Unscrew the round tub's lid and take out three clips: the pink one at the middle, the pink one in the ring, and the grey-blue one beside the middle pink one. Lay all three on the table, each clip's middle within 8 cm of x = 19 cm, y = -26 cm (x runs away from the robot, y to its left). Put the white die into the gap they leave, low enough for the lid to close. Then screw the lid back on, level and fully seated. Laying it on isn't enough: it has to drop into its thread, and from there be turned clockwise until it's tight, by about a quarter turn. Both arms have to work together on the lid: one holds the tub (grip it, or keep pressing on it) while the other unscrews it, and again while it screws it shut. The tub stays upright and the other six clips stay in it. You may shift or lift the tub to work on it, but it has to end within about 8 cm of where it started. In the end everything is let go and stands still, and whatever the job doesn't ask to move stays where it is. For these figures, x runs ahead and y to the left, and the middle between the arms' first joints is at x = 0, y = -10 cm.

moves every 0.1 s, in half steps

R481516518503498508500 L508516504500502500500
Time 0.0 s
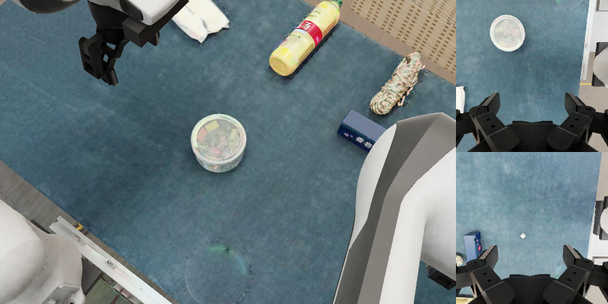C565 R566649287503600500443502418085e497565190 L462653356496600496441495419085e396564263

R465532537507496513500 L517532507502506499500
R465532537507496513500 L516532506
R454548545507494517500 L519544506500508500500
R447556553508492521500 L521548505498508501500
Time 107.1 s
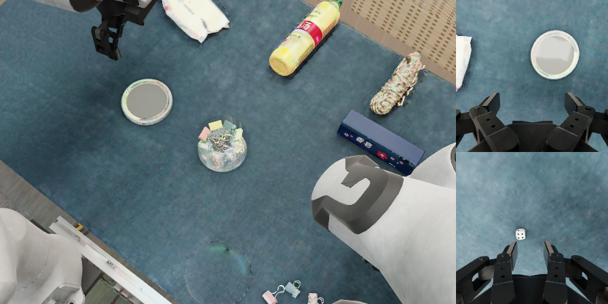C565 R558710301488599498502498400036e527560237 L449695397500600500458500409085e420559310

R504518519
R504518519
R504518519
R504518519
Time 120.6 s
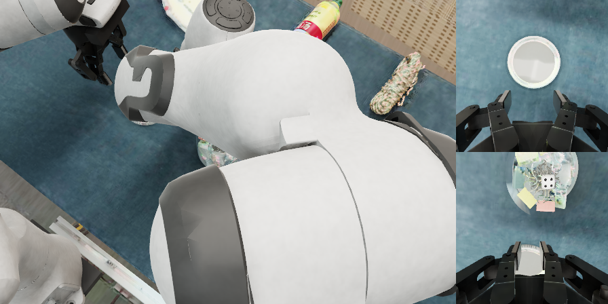C565 R477706367475596513459502409026e514576271 L442704387522597490459500409056e421560312

R470514534501504512500 L486528508
R473514531500504510500 L487528509
R475514530500504510500 L487530509
R474514529500504510500 L490530510
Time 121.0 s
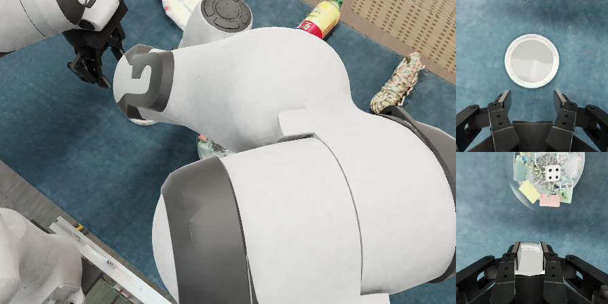C565 R475708369474596513459501409026e514577273 L441706386523597490459500409056e423560313

R472514530501504509500 L490530510
R473512527501504509500 L489528513
R476510525501504509500 L489524513
R478506521500504507500 L490520514
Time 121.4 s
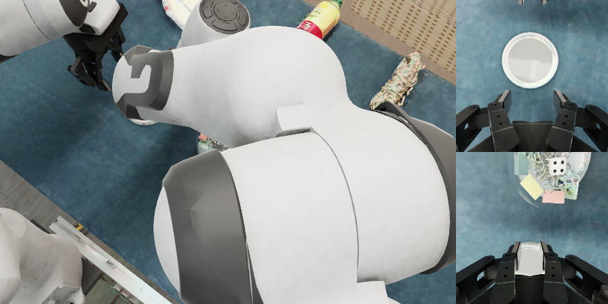C565 R474710370473595513459501409026e514579275 L441708386523597489459499409056e424561314

R481502518500504507500 L492518516
R481500518500504507500 L492516516
R483500517500504507500 L492516516
R483500517500504507500 L493514515
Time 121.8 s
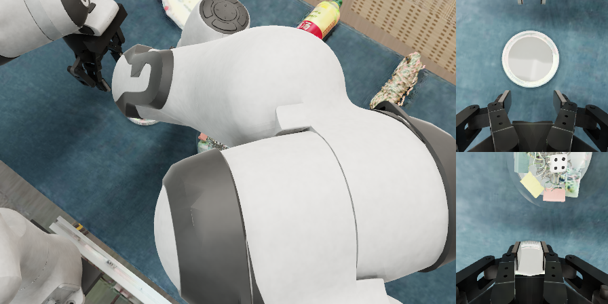C565 R473710371473595514458501409026e514579275 L441709386523597490458500409056e426561315

R484502516499502506500 L494512512
R488502511 L497508510
R495504506 L501502504
hold
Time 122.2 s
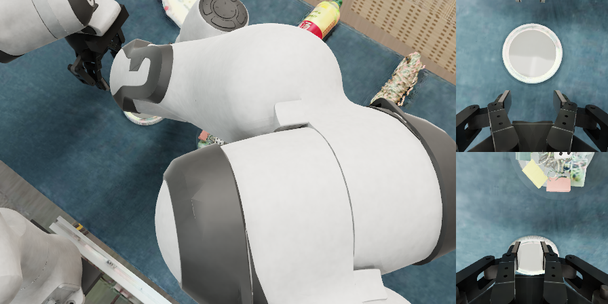C565 R471710373471595514457500410026e513581277 L440710388520597490457499410056e429562317

L503494498
R502496496 L502494496
R501496494 L504494495
R502496496 L504494495
